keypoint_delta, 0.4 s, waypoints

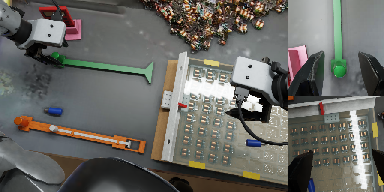R 182 582 143, -48 87 13, 28 2 96, 78. L -191 656 255, 52 85 -10, -16 -2 -99, 43. Camera 724, 0 97 23, 100 0 0

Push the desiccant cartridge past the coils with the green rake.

R500500500499500496501500504 L477502504498502508495502499
